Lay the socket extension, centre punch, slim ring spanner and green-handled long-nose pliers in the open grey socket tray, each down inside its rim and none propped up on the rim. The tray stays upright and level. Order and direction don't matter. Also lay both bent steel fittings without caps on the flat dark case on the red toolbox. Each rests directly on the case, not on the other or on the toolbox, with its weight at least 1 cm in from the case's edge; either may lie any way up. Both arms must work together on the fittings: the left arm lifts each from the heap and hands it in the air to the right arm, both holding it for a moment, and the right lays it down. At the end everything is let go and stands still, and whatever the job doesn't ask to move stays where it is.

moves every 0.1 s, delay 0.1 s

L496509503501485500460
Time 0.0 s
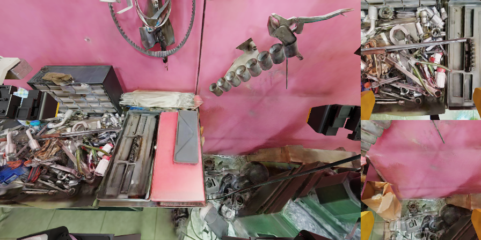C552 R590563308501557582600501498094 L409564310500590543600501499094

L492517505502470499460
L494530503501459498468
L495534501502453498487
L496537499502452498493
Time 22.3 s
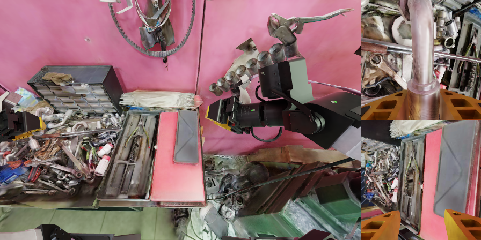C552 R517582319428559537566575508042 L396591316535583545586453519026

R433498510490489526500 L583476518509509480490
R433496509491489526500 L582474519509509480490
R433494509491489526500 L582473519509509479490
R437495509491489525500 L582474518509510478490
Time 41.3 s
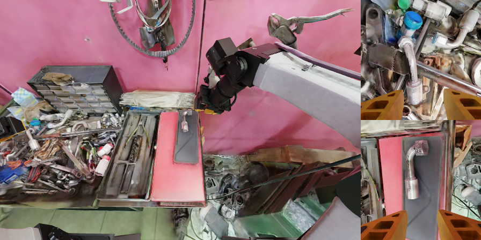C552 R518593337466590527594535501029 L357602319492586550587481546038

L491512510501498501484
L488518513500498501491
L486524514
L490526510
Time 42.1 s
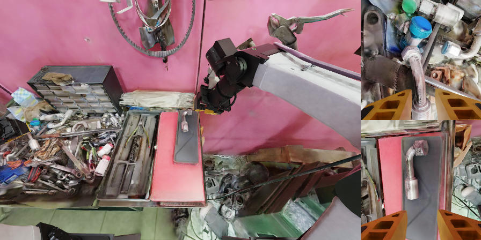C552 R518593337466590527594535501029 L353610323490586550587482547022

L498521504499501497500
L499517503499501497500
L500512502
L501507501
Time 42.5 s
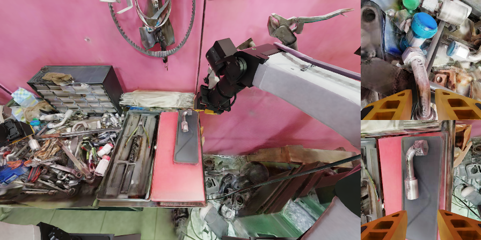C552 R518593337466590527594535501029 L352614324491586550586482547022

L501506501
L501506500
L501506500
L501506500
L501506500
L501506500
L501506500
L501505500
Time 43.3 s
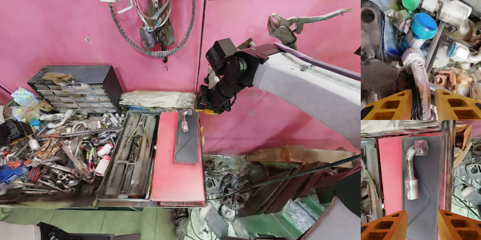C552 R518593337466590527594535501029 L352614324492586550586481547022

L501504500
L501502500
hold
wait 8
R500500500500500500521 L501501499499500500478
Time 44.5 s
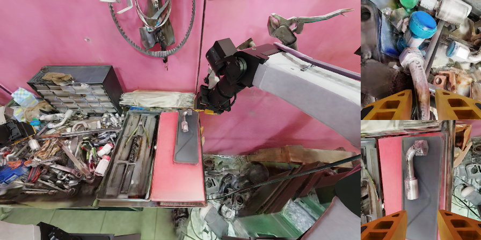C552 R518593337466590527594535501029 L352615325493586550586480546022

R500500500500500500521 L501501499499500500478
R500500500500500500511 L501501500500500500488
L500501499500500500488
L500501499500500500488
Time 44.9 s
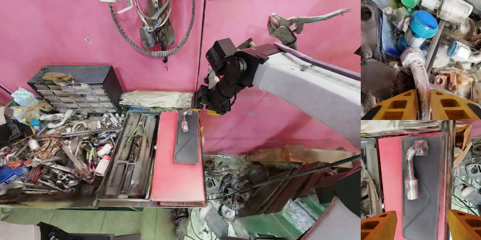C552 R518593337466590527594535501049 L352615324493586550586480547012

hold
R486497494500499508500 L502481499501501500490
R471493489499498515500 L503461499502501501490
R464491482499498521500 L506449499503501501490
R460481478500497524500 L508437499505500501490
R458474475501496527500 L516424497509499504490
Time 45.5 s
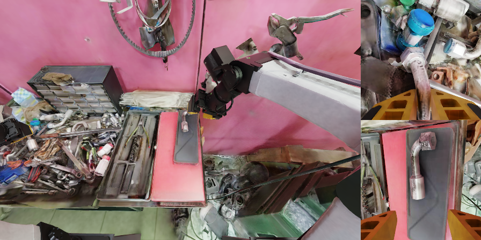C552 R512598334457587523590544500049 L353611323495588548586479547012

R458467476503496528500 L524414494512498505490
R459468476502496528500 L545418498513504500490
R459471475502496528500 L563426503513509494490
R459471475501496528500 L579447508510516485490
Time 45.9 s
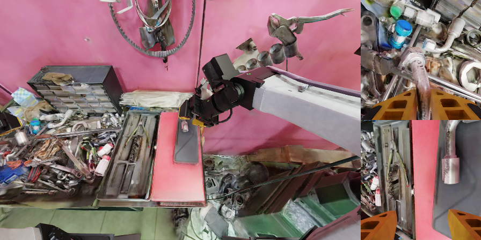C552 R504596327440577521579561502049 L361595322495584553587477544012

R460471474501496528500 L589463507507520479490
R460468475502496528500 L591475505504520476490
R461466475503495528500 L593479504503519475490
R462465475503495528500 L593477504504518476490
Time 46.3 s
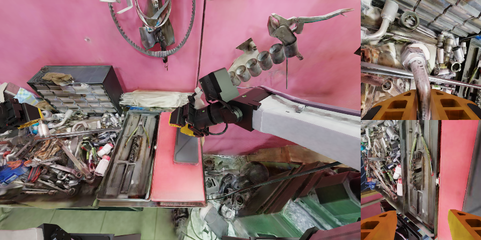C552 R493595318423562517563578502049 L390590326527581552587457523012

R463465475503495528500 L593477503504518475490
R467468475502495527500 L590477505505518475490
R470470476502495525500 L588476508505518475490
R474476480501496520500 L588476508505519475490
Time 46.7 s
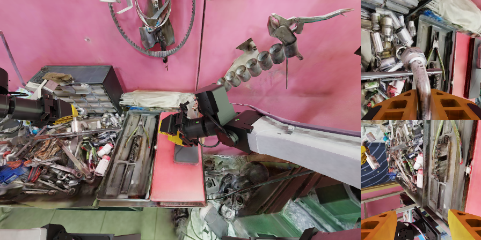C552 R484595311412546514547588501049 L419589328555572542578438505012

R476481484501497516500 L588477509505519475490
R475483493503499512500 L580482507503518476490
R474487499503501508500 L573486504500517477490
R479495503503501504500 L557492499496513483490
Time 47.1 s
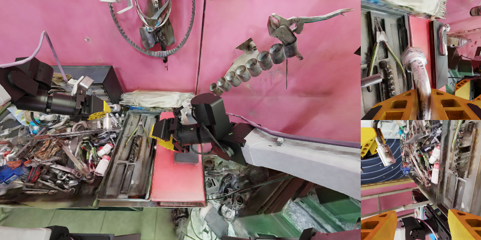C552 R478593308408537512538593503049 L445588330575559528564423490012

R485498505503501502500 L546498494494510488490
R490492505504501502500 L535508485488506496490
R492487504504500503500 L529516478484504502490
R492485502504500504500 L525517479485504503490
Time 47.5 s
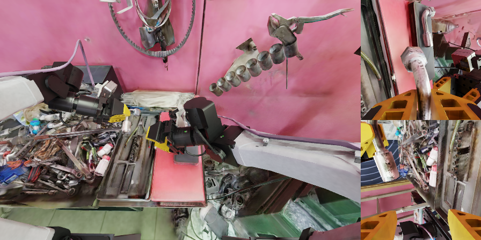C552 R476596309409539514539592502049 L458592327581557514558419492012

R493486500504499504500 L521517482488504504490
R493488500503499503500 L512509489492502502490
R493489499503499503500 L506502494496500501490
R494489499503499503500 L501496497
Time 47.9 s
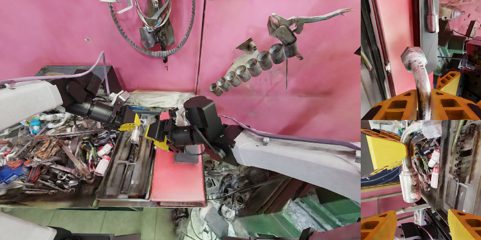C552 R475596309409538514539592502049 L463598323579561505561421498012

R494489499503499503500 L501494497
R493489499503499503500 L501493498
R493489499503499503500 L501493498
R493489499503499503500 L501493498
R494489499503499503500 L501493498
R493489499503499503500 L501493498
R494489499503499503500 L501493498
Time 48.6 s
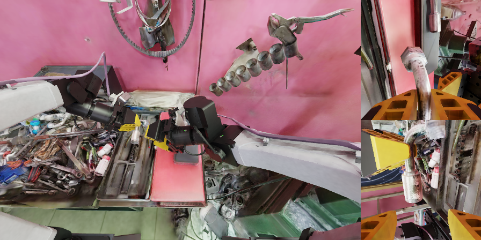C552 R475595309408538514539592503049 L463598323579561505561421499012

R495490500502499503500 L501493498
R496490501502499503500 L501493498
R496491500502499502500 L501493499
R496491500502499502500 L501493499
